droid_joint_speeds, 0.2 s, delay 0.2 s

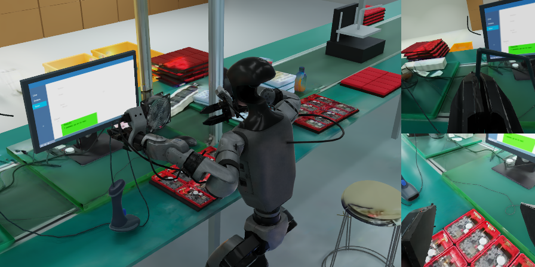R joints -49 -68 18 -53 107 36 -30, 237 2 260, 57 77 -28, 81 -59 -1, 79. L joints 65 59 98 -20 -87 24 -12, 206 400 360, 98 20 -1, 19 -96 -19, 3. Camera -796 1013 958, 64 -61 -47, -69 -72 0

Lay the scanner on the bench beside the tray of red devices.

[0.37, -0.15, -0.26, -0.06, -0.13, -0.08, 0.18, 0.00, -0.08, 0.09, -0.27, 0.14, 0.13, -0.12, 0.03, 1.00]
